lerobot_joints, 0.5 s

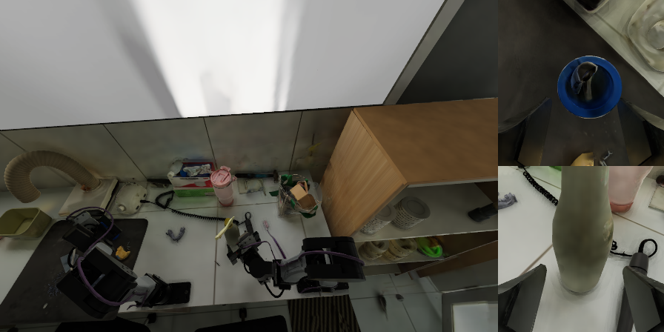R joints 84 95 19 64 50 8, 162 13 85, 83 54 -12, 55 -83 2, 85. L joints 54 80 33 14 10 6, 237 594 74, 63 56 -54, 67 -74 1, 73. Camera -84 -42 884, 62 -2 -79, -7 -100 -3
{"right_j1.pos": 84.1, "right_j2.pos": 94.9, "right_j3.pos": 19.4, "right_j4.pos": 64.4, "right_j5.pos": 50.3, "right_j6.pos": 7.5, "right_grip.pos": 98, "left_j1.pos": 54.3, "left_j2.pos": 80.1, "left_j3.pos": 32.9, "left_j4.pos": 14.1, "left_j5.pos": 10.4, "left_j6.pos": 6.2, "left_grip.pos": 84}

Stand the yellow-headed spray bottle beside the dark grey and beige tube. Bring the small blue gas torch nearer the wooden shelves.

{"right_j1.pos": 77.9, "right_j2.pos": 102.0, "right_j3.pos": 23.6, "right_j4.pos": 71.0, "right_j5.pos": 41.9, "right_j6.pos": 4.5, "right_grip.pos": 99, "left_j1.pos": 53.5, "left_j2.pos": 84.9, "left_j3.pos": 34.3, "left_j4.pos": 19.0, "left_j5.pos": 9.8, "left_j6.pos": 5.6, "left_grip.pos": 83}
